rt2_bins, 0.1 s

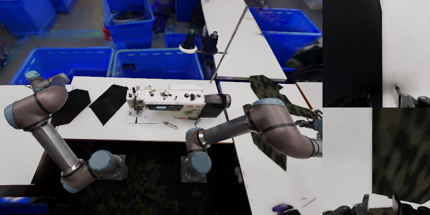R 282 -992 163, 43 4 -90, 22 97 14, 42. L 519 839 13, 0 0 -100, 13 99 0, 43. Camera -159 -49 1065, 52 0 -86, 2 -100 1

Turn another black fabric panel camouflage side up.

0 128 128 128 128 128 128 134 128 128 130 128 128 128 143
